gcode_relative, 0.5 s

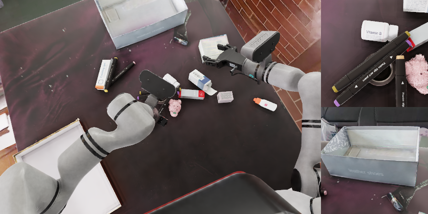R 428 -300 122, 78 27 -56, 29 -95 -4, 64. L 323 -47 56, 15 -22 -96, -83 -55 -1, 37. Camera 156 1 751, 26 -10 -96, -40 -92 -1

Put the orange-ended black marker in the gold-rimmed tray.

T2 G91 G1 X10.8 Y-11.7 Z-29.8 A0.0 B0.0 C0.0 S31.7
